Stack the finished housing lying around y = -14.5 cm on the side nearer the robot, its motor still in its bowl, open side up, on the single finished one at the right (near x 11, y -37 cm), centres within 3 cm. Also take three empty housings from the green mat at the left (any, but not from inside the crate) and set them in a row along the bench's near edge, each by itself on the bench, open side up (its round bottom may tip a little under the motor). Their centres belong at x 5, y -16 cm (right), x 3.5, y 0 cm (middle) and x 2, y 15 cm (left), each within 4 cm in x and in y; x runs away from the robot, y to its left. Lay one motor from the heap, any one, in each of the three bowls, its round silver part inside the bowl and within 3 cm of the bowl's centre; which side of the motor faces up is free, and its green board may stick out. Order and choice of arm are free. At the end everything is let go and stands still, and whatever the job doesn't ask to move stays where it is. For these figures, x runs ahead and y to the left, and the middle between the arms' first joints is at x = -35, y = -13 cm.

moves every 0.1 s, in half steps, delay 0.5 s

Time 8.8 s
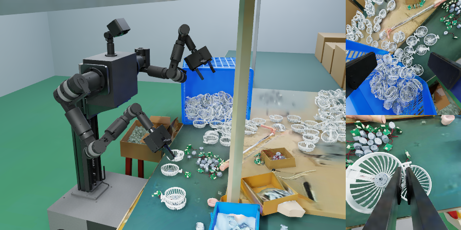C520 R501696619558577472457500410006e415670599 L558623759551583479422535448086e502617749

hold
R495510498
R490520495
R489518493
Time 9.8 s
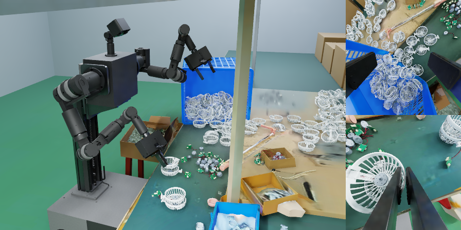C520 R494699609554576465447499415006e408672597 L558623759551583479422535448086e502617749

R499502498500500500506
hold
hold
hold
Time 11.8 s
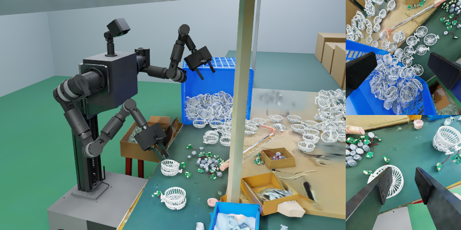C520 R493688609554576465447499415037e412672601 L558623759551583479422535448086e502617749

L500496500500500500461
L500498500500500500475
L500498500500500500490
hold
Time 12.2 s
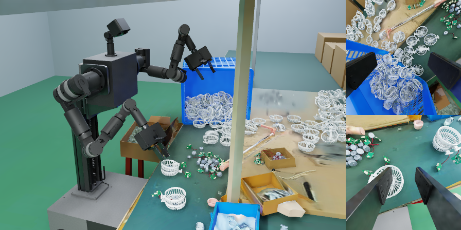C520 R493688609555576465447499415037e412672601 L558623759551583479422535448076e502617749

hold
hold
L504502499e500500500
L514506497501498502500e500502500
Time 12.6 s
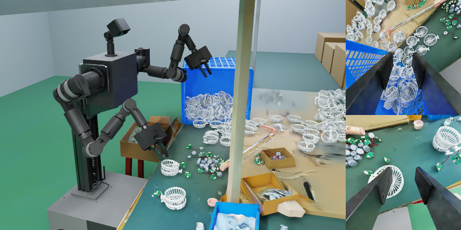C520 R493688609555576465447499415037e412672601 L558622759551583479422535448030e502617749

L528514494504496505500e500504500
L541522489505494507500e500506500
L551530483505492507500e498506501
L559540476505492507500e498508501
L566552465503494508500e498510501
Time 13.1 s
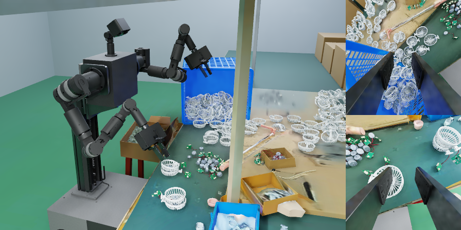C520 R493688609555576465447499415037e412672601 L558622759551583480422535448028e502617749

L567566456503494509500e499510503
L566578446503494509500e498510501
L560590436502496510500e498510501
L549602425497498510500e499512503
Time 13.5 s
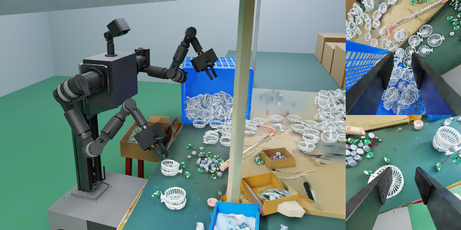C520 R493688609555576465447499415037e412672601 L568627757548586485424533445028e502618749

L538610416495498510500e496514501
L523616411493498511500e498512501
L506618406493500511500e496512501
L491620405491500512500e496512501
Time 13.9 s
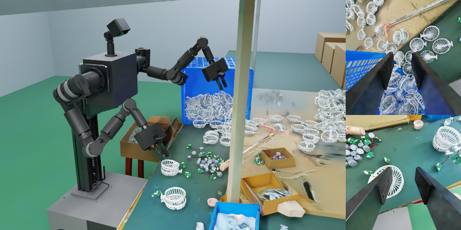C520 R493688609555576465447499415037e412672601 L582642747543590489424529442028e502620749

L477614408490498512500e496510501
L467606414488498513500e498510501
L461592421488500513500e499508503
L458578432490500512500e499508503
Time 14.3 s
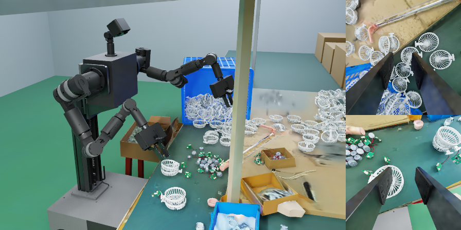C520 R493688609555576465447499415037e412672601 L589666729537592486424521439028e501622750

L462562448493500509500e497508499
L469544462494498506500e495506498
L481526477e495504498
L493510492e497500499
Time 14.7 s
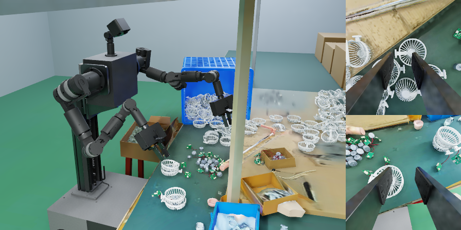C520 R493688609555576465447499415037e412672601 L584689709528594479423509437028e501624750

hold
hold
hold
hold
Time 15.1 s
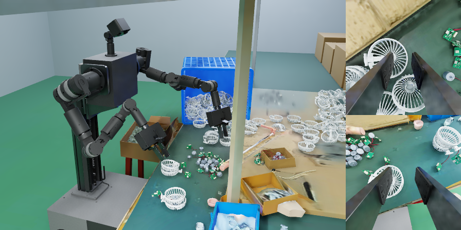C520 R493688609555576465447499415037e412672601 L577701699522594474423500436028e501625750

L499508498
L497516497
L497522499
L499528498
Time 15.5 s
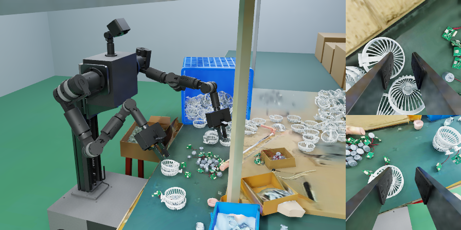C520 R493688609555576465447499415037e412672601 L576702699522594474423500436028e501626750

L500528500
L501516502
L500508500
L500510500
L500506500500502500495
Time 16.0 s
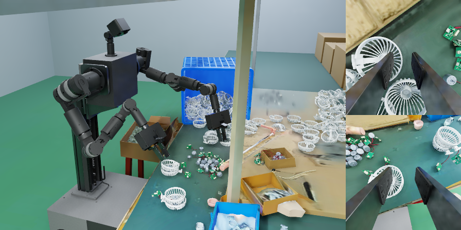C520 R493688609555576465447499415037e412672601 L575706697522594473423500436028e501626751

L502500499500502500495
L500500500500500500492
L503498501500500500492
L501500502500500500492
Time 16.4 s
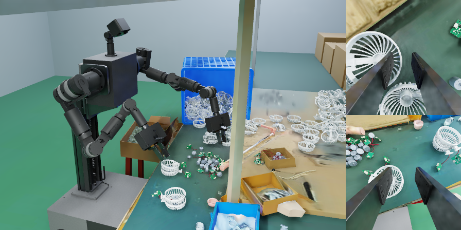C520 R493688609555576465447499415037e412672601 L575709698521594474423500436028e502626752

L498502501500500500492
L502500499500500500493
L500500500500500500494
L502496499500500500495
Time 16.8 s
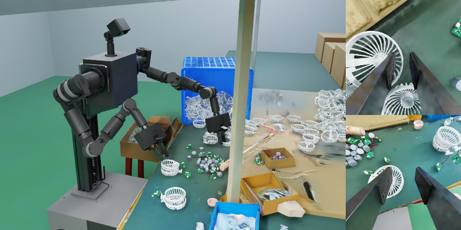C520 R493688609555576465447499415037e412672601 L576710698521594473423500436020e503625753

L497502499500500500495
L500500500500500500495e497504499
hold
hold
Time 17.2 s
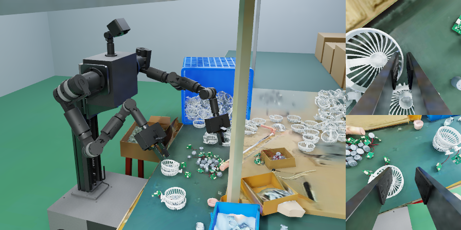C520 R493688609555576465447499415037e412672601 L575710698521594473423499437010e503625753

hold
L500488500500500500506
L500476500
L500472500
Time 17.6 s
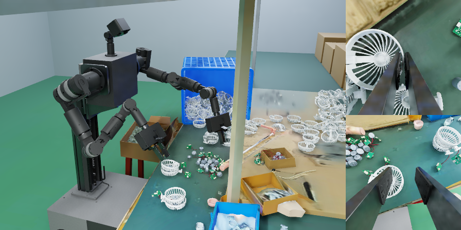C520 R493688609555576465447499415037e412672601 L576710698522594474423500437005e503625753

L500472500
L499472498
L499472498
L500472500
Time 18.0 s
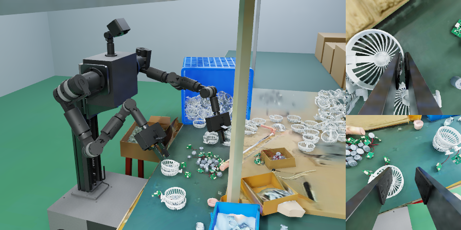C520 R493688609555576465447499415037e412672601 L576708698521594474423500436005e503625752

L499480498
L499492498
hold
hold
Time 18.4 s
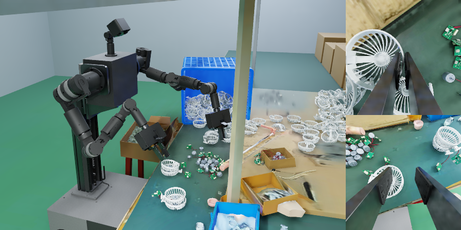C520 R493688609555576465447499415037e412672601 L576703698521594474423500436006e501625751

hold
L499498496e499500498
L495500493e499496498
L493504486502502499500e502490499
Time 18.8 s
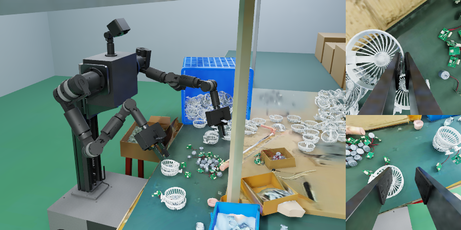C520 R493688609555576465447499415037e412672601 L575700698521594474423500436006e500625750

L485506478502506499500e506484500
L482504473502508499500e506478500
L475506467504510501500e511472500
L469506460504512499500e511468500
L466504465504512499500e505470496
L452504456504516499500e506462498
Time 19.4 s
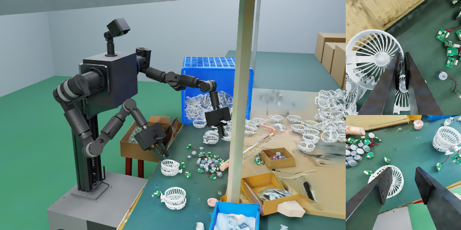C520 R493688609555576465447499415037e412672601 L574700696521594474422500438006e500623749

L444502452503518497500e508448497
L439500454501520497500e502448495
L432496459501522497500e501458497
L419496459499522498500e500458500
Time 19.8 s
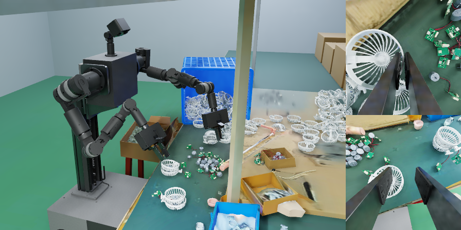C520 R493688609555576465447499415037e412672601 L569701689520595475417502444006e502618750

L414494461499524498500e501458502
L410494469500526500500e498460501
L404494475498526501500e497458503
L400494483498524501500e498458505
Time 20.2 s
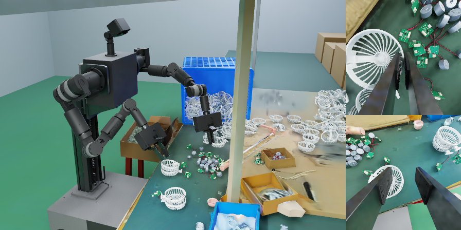C520 R493688609555576465447499415037e412672601 L555702679517595474410504456006e503609750

L400494489498524501500e498460505
L403494497499524503500e496464506
L408494506499522503500e496466506
L416496509499518503500e496468506
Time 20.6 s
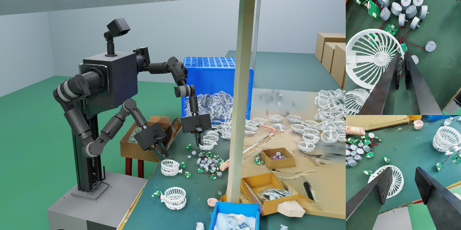C520 R493688609555576465447499415037e412672601 L536701671512595471404504474006e503600750

L429496511499516503500e495474504
L445496512499512503500e497480503
L460498512499508503500e497486503
L478500510e499492503
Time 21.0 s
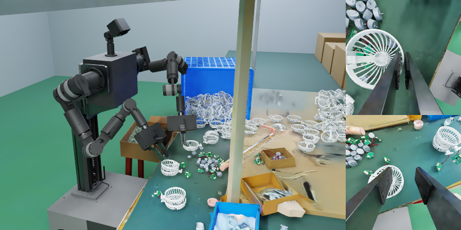C520 R493688609555576465447499415037e412672601 L514700669505594468400502491005e502593751

L493502505e500498500
hold
L503502503
L503502503
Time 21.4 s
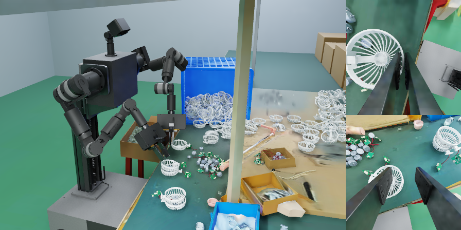C520 R493688609555576465447499415037e412672601 L500699671499594466400500503005e502588752

L501502504
hold
hold
L501512502502502499500
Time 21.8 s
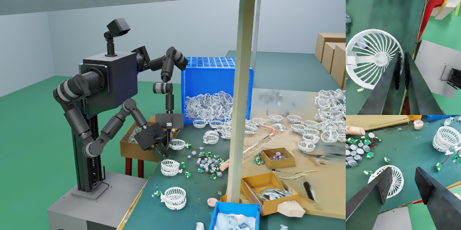C520 R493688609555576465447499415037e412672601 L498699671499594466400500504005e502587752

L500524500
L500530500
L501530502e511532502
L501528502e515536505
L501528502
L498526501
L498514501
L500508500e509520507
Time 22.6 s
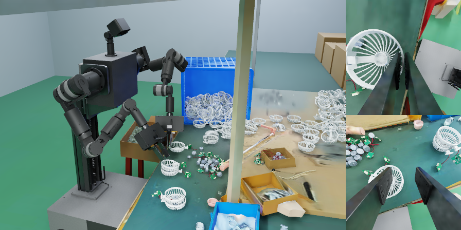C520 R493688609555576465447499415037e412672601 L498703672499594466400500504005e502590751

L500508500e512524509
L500506500501500502521
L500502500501500502521
L498500501500500500508
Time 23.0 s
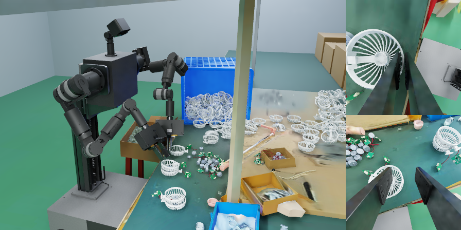C520 R493688609555576465447499415037e412672601 L498708672498594466400500504005e504595751

hold
hold
hold
L500488500
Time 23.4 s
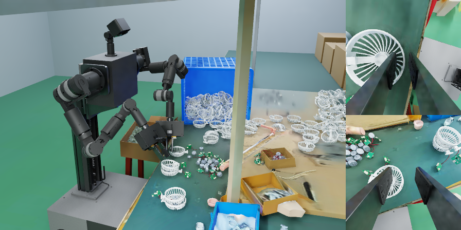C520 R493688609555576465447499415037e412672601 L498710672498594467400500505022e505598752

L500476500
L500472500
L500476500
L500476500e511500513
L500474500e512502517
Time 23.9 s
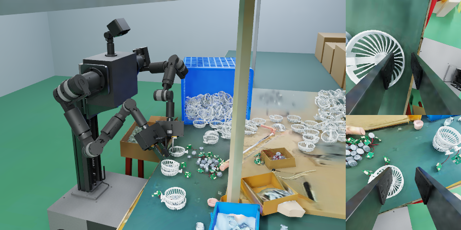C520 R493688609555576465447499415037e412672601 L498709672498594467400500504026e505598752

L500476500
L500488500
hold
hold
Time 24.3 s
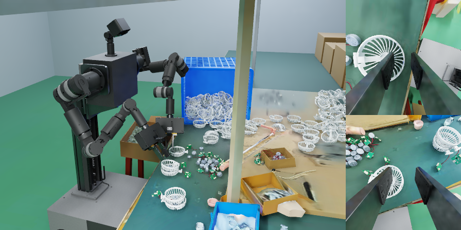C520 R493688609555576465447499415037e412672601 L498704671499594467400500504026e505596754

hold
L511502507500498500500e501498504
L545510524504490501500e506492511
L585516548507478502500e511484519
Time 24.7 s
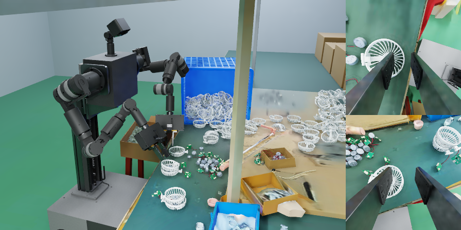C520 R493688609555576465447499415037e412672601 L498700671498594467400500505026e507595756

L621516569507468502500e517476528
L646512585506460500500e519472536
L661504599504454499500e519470542
L665494608500450500500e520468544
L659486610496450499500e516468545
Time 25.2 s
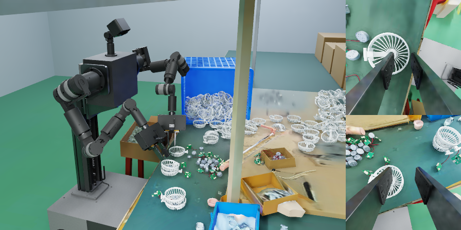C520 R493688609555576465447499415037e412672601 L504702675499595469400499499026e508594757

L645480607494452496500e516472543
L624476595494458494500e512476538
L593480575494468496500e508482529
L555486546495480498500e504490518
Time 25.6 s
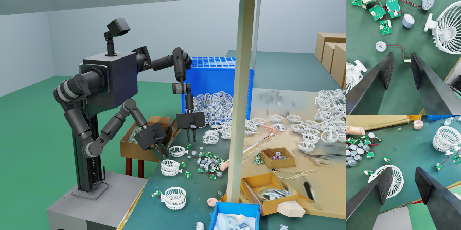C520 R493688609555576465447499415037e412672601 L535704694508596473405499470026e512589765

L519494517497492499500e501496508
L503498503
hold
hold
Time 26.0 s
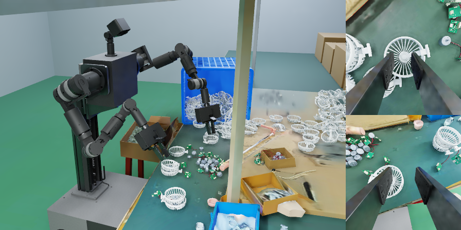C520 R493688609555576465447499415037e412672601 L563701715519595474419500441026e515583773

hold
L502512499
L502524499
L500530500
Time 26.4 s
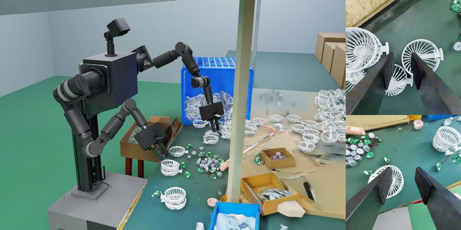C520 R493688609555576465447499415037e412672601 L568699719522594474423500436026e515582775

L500522500
L500522500
L500526500
L498528501
L500518500
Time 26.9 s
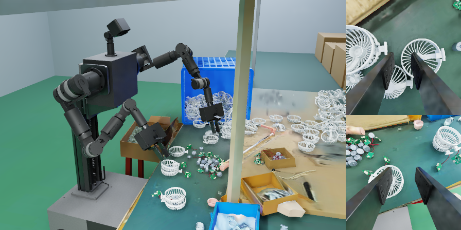C520 R493688609555576465447499415037e412672601 L568702719521594473423499436026e516584774

L500512500
L501510502
L498508501500502500495
L500502500500502500495
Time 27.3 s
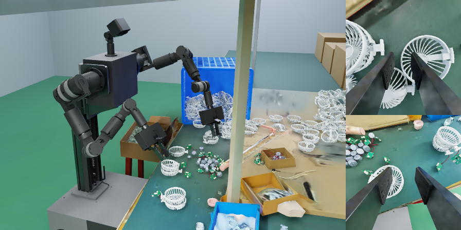C520 R493688609555576465447499415037e412672601 L568707719521594473424499436026e516588773

L500500500500500500492
L500500500500500500492
L500500500500500500492
L500500500500500500492
